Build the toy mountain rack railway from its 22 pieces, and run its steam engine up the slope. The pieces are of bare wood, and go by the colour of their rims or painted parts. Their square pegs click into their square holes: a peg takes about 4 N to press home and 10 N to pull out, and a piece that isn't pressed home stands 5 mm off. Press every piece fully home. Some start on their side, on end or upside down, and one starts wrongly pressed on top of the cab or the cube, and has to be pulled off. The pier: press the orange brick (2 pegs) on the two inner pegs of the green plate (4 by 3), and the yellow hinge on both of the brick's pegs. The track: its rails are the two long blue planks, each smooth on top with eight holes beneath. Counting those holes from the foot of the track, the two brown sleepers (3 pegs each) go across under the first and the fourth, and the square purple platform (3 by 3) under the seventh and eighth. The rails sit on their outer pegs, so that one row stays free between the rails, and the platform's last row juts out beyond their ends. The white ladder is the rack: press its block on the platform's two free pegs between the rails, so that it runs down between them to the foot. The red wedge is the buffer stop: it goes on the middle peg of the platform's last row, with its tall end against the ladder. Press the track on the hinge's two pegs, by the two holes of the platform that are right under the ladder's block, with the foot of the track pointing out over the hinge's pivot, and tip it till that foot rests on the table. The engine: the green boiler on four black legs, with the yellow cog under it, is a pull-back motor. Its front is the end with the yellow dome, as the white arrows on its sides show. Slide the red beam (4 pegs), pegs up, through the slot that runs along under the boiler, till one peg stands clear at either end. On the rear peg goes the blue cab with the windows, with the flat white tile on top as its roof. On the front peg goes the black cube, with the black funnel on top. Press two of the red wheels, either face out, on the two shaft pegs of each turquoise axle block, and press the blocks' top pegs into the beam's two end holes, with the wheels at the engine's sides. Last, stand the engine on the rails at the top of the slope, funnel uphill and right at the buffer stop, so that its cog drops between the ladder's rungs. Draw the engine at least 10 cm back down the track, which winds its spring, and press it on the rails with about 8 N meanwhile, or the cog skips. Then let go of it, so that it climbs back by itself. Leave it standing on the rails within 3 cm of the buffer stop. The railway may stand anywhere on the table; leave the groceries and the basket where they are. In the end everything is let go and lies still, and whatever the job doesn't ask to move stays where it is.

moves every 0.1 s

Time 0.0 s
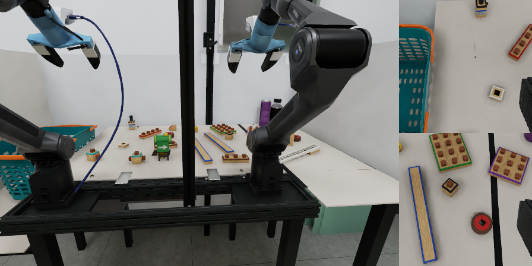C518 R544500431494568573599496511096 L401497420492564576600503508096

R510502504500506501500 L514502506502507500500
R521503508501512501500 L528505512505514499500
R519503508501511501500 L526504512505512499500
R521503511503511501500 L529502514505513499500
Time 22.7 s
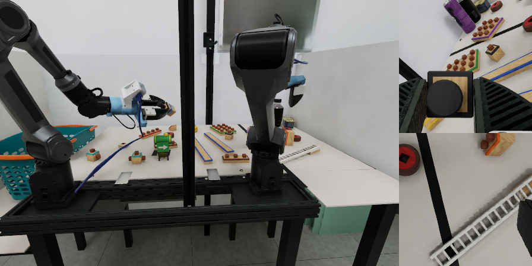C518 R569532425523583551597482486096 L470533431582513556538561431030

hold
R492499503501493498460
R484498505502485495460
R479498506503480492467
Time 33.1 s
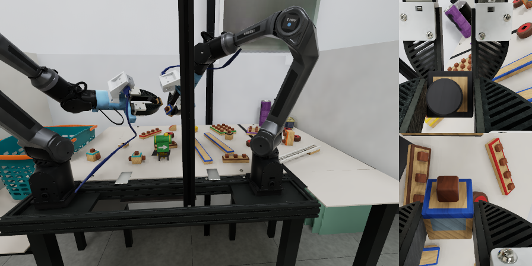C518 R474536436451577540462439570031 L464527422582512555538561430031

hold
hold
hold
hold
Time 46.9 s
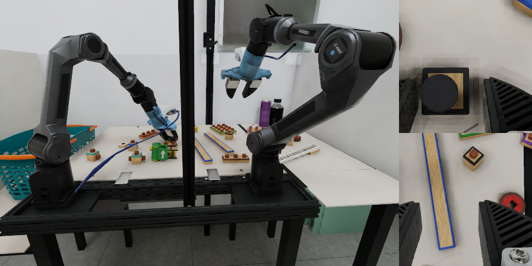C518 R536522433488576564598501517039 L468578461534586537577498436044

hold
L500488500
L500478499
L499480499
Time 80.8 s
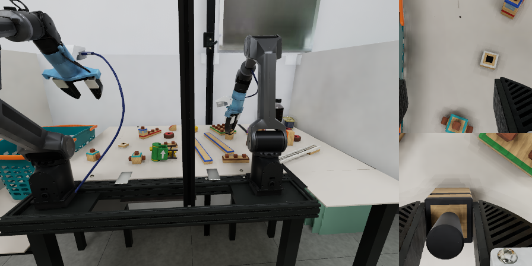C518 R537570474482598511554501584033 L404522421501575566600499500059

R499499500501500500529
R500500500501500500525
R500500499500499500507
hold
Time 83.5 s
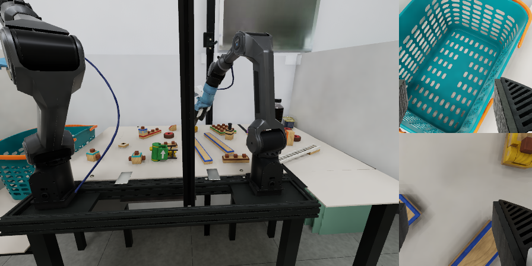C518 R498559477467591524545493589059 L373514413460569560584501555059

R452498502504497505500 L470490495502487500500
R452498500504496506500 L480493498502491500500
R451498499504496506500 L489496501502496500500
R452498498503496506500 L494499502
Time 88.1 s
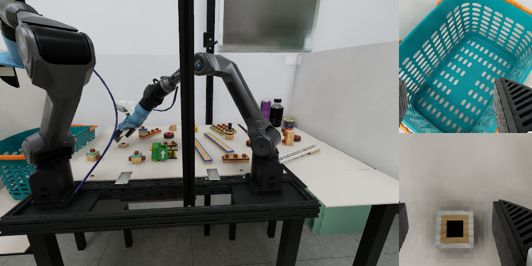C518 R417569447435574516527502596059 L365511412453568557577499564059

R504514501
R505514500
R505514500
R505515500
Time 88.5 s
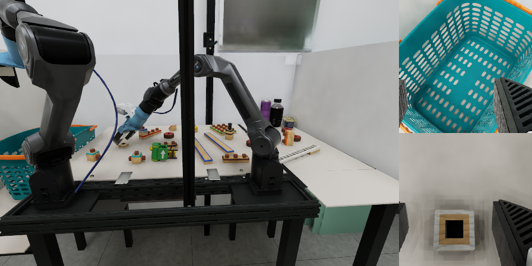C518 R417572447435574516527502596059 L365511412453568557577499564059

R505515500
R505515500
R505513500
R505510499
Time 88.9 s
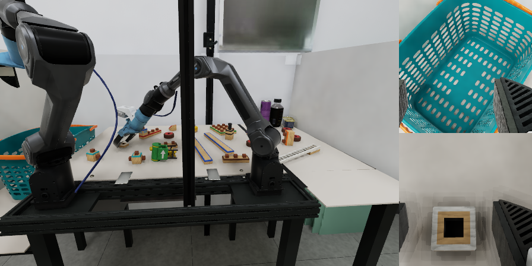C518 R417575447435574516527502596059 L365511412453568557577499564059

R506507499
R506506500
R506505500
R505505500
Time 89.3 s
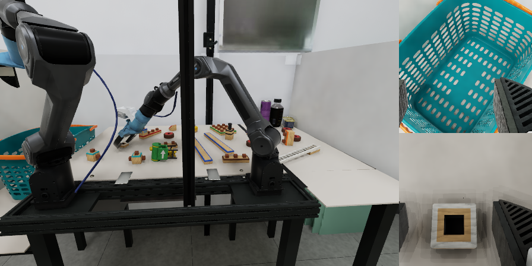C518 R417576446435574516526502596059 L365511412453568557577499564059

R504504500
R503502501
R502501501
R502500501
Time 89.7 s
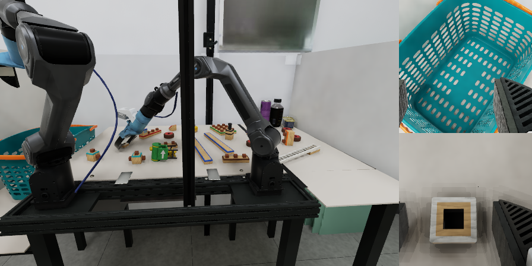C518 R418576446436575516526502596059 L365511412453568557577499564059

hold
hold
hold
hold
R500499500501500500460
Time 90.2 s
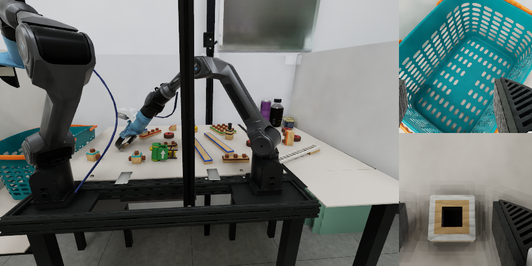C518 R418577446436575516526502596052 L365511412453568557577499564059

R500499500501500500460
R500499500501500500460
R499499500501500500470
R499499500500500500470
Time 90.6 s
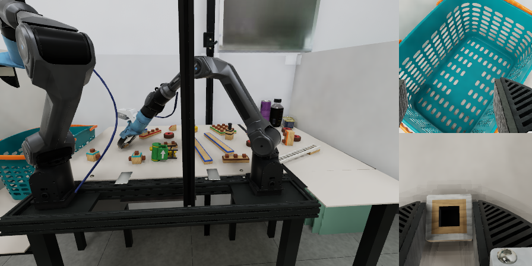C518 R418577446436575516527502596031 L365511412453568557577499564059

R499499500500500501470
hold
hold
hold
hold
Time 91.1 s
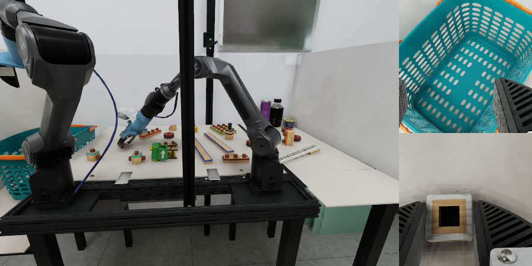C518 R418577446436575516526502596031 L365511412453568557577499564059

R503492498499504501490
R507486497499508502490
R512483496497514505490
R514484495496518506490
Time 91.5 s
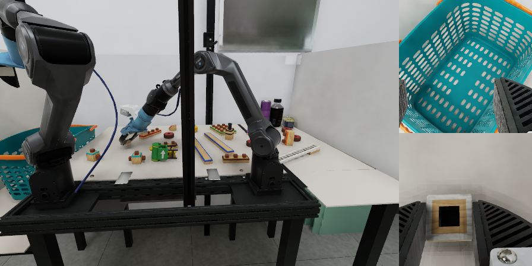C518 R422573446436573522537504593031 L365511412453568557577499564059

R518485493495519509490
R520485492494520510490
R523482492495518512490
R524479492493519514490
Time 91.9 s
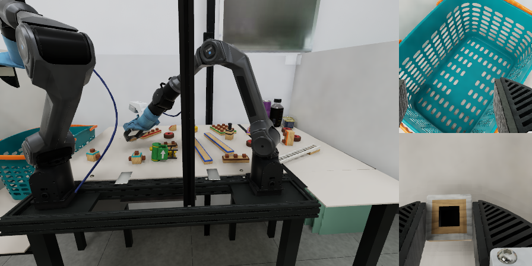C518 R430568444435568533555513582031 L365511412453568557577499564059

R526477492492518516490
R527477492492516517490
R527477491492514518490
R527477491492512518490
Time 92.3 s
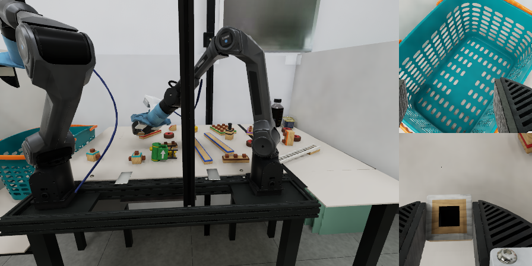C518 R440560441431560541567531567031 L365511412453568557577499564059

R526477492492511519490
R526477492491511519490
R525477493491510520490
R525477494490509520490
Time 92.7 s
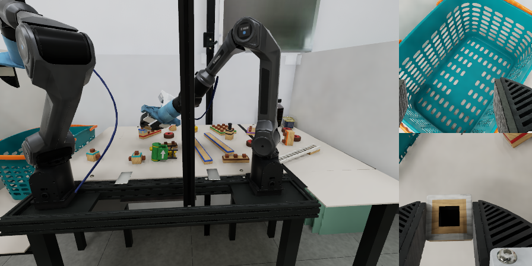C518 R449553438425549545567551554031 L365511412453568557577499564059

R524478494490508520490
R523479493489507520490
R521481493489506520490
R520482493488505520490
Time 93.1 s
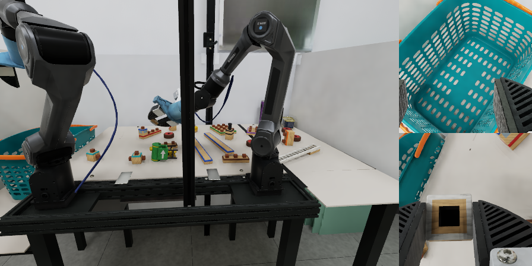C518 R457546436420537548558571540031 L365511412453568557577499564059

R519483494488504520490
R518483494487503520490
R516484494487503519490
R514485493486502519490
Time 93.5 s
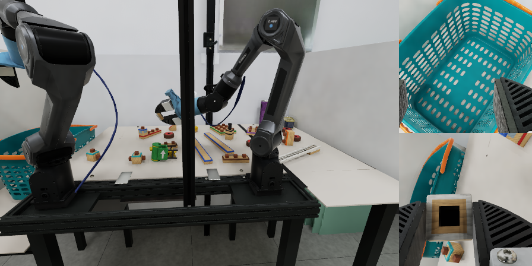C518 R463540434416526548542587525030 L365511412453568557577499564059

R512487494486501518490
R511489494485501518490
R510490494485500517490
R510490495485500517490
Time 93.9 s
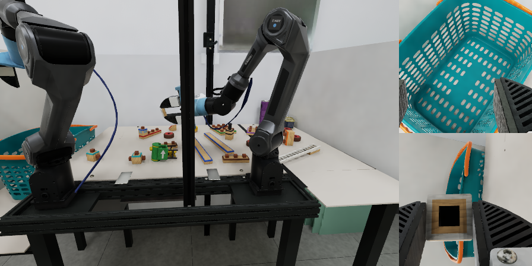C518 R467537433414518548526596511030 L365511412453568557577499564059

R506493496490499511490
R502496497495499506490
R500499498
hold
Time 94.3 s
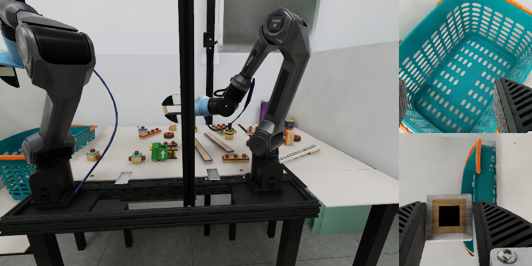C518 R468535432413513547516599503030 L365511412453568557577499564059

hold
hold
L506501503504498496490
L512501505508496491490
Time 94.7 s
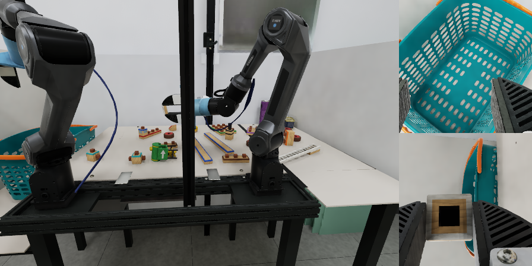C518 R468535432412513546516599503030 L365511412454567558576497565053

L517502507512494486494
L521505508513493483500
L526508508513494481500
L529508508513494480500
